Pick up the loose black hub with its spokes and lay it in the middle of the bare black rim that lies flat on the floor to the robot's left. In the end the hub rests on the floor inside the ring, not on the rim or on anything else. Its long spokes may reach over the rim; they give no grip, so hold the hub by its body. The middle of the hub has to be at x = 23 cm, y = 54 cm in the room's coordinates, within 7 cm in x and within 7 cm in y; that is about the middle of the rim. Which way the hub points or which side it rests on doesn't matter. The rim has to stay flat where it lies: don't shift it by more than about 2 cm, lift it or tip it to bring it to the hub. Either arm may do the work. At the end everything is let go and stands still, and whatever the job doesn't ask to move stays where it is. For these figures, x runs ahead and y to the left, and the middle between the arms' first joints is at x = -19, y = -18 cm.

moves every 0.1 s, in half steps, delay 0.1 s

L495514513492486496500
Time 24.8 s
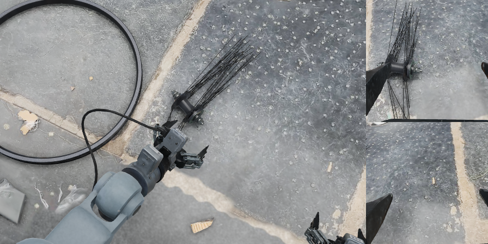C572 R595776279528558576593503463102e548722135 L513777338555553565576502435101e414727216

L491528526484472491500
L490534531480466489500e546524507
L488532532480468489500e538520517
L490532528480470492500
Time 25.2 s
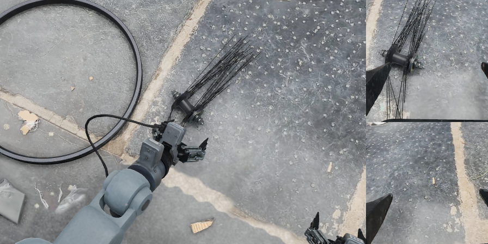C572 R595776279528558576593503463102e548722135 L511782344545557568587490451101e422730215

L492532527479468490500
L492528527480466489500e553520514
L489528530480466489500e542516522
L492528527482468491500
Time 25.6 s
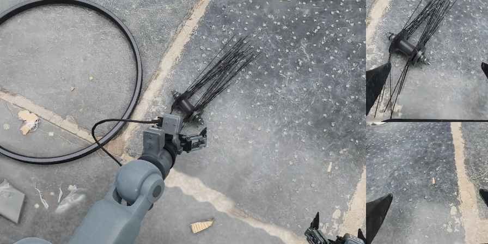C572 R595776279528558576593503463102e548722135 L508789350534564569594477475101e434734217

L494528526480468489500
L493530524479468487500e527514540
L489530530482466491500e515514550
L490528528480468492500
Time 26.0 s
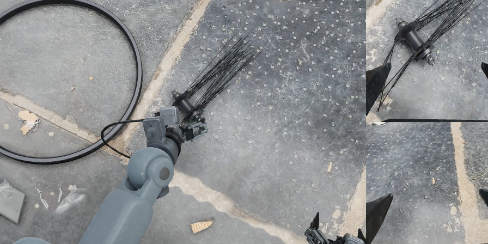C572 R595776279528558576593503463102e548722135 L504796356522573565594467506101e443737224

L497528524480470489500
L492528527480468489500e522510550
L489534527480466492500e518508555
L493530529483470492500
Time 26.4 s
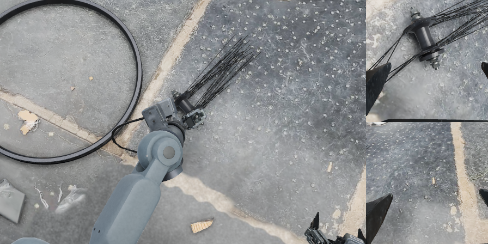C572 R595776279528558576593503463102e548722135 L502802359515580558588463529101e448739231

L499528523484476491500
L494524516487480495500e505502540
L493518515491484497500e490502538
L496514512493488497500
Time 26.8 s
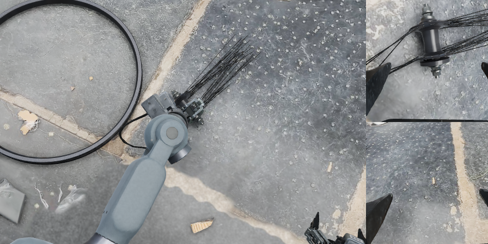C572 R595776279528558576593503463102e548722135 L501808363510585552579462547101e452740240

L500514507493490497500
L498514508493488497500e484498533
L498514508493488497500e471498539
L493514512494492499500
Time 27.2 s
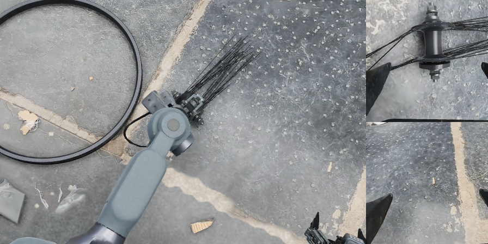C572 R595776279528558576593503463102e548722135 L500811364508587549574462556101e451740245

L501510504496496498500
L498504501e481498515
Le480498514
L496502501
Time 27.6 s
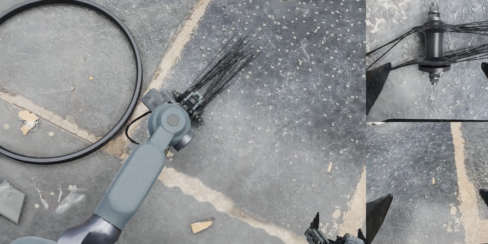C572 R595776279528558576593503463102e548722135 L500812365508588547572462559101e449739249

hold
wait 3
L504526509500498500491
L510550522500498500491
L507540514498500501493e483494538
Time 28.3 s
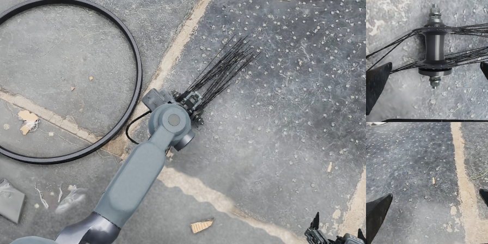C572 R595776279528558576593503463102e548722135 L500815367507588547571462559097e448739251

L506534513498500501480e474492544
L502536521501500502481
L508540519500500500486
L504524509e487492531
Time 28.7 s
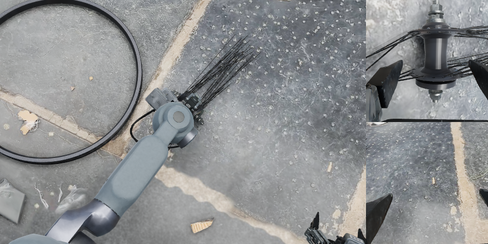C572 R595776279528558576593503463102e548722135 L502823370507588547571463560076e446738258

L504518509500500500487e481492532
L500516514501502502488
L501520509501500502491
L501516509
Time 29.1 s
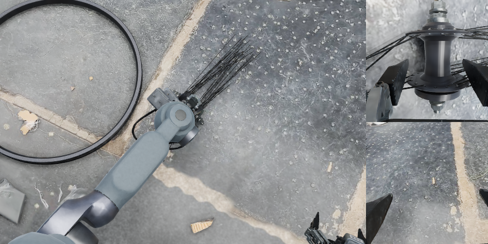C572 R595776279528558576593503463102e548722135 L502827372507588547571463560064e444737263

L503514508e490492524
L506512508e486490529
L498510511
L502512506
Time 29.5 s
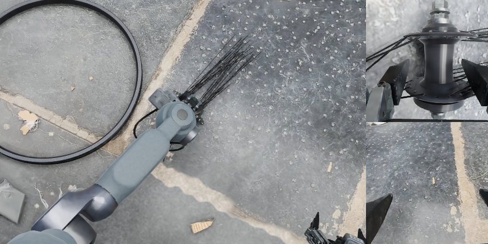C572 R595776279528558576593503463102e548722135 L503830373506588547571463560062e443736266

L501506504
L502500503
L502498503
L502498503
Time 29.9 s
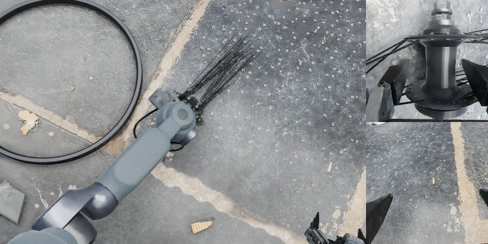C572 R595776279528558576593503463102e548722135 L503831374506588547571463560062e444736267

hold
hold
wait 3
L500500500500500500460
L500500500500500500460
